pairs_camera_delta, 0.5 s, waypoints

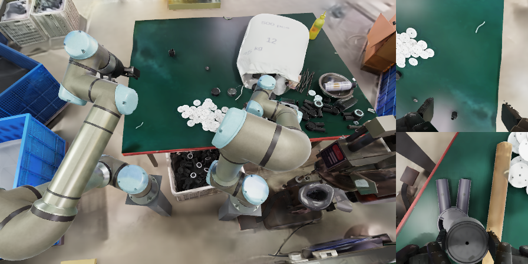R 301 -68 1137, -1 48 88, -59 -71 38, 58. L -304 -236 840, 5 -1 100, -100 -6 5, 88. Camera 1050, 1 -47 -88

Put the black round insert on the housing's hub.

R: position x=+8 y=+28 z=+5 rotation rx=+0.1 ry=+0.1 rz=-0.1 grip=-40
